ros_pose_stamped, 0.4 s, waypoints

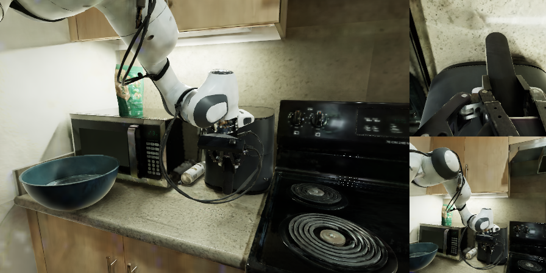R 725 -90 116, 35 2 -94, -5 100 1, 34. Camera -19 -323 406, 89 39 -22, 40 -92 0
pose: {position: {x: 0.7255, y: -0.0904, z: 0.1158}, orientation: {x: -0.026, y: 0.984, z: 0.008, w: 0.177}}
gripper: {position: 0.0343}

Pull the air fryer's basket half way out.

pose: {position: {x: 0.6763, y: -0.0920, z: 0.1138}, orientation: {x: -0.023, y: 0.984, z: 0.004, w: 0.179}}
gripper: {position: 0.0000}
